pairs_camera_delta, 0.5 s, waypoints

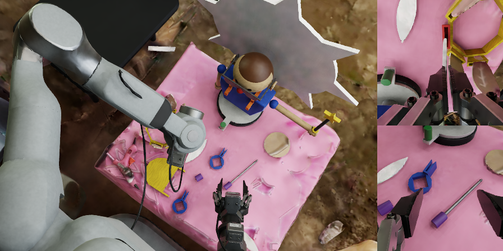R 132 169 1178, 12 -61 78, 99 6 -10, 64. L -10 6 1194, 1 -6 100, -94 -33 -1, 3. Camera 1275, 0 -26 -97

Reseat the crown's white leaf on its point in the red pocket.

R: position x=+0 y=+0 z=+0 rotation rx=+0.0 ry=+0.1 rz=+0.0 grip=+1 | L: position x=-1 y=+3 z=+7 grip=-3
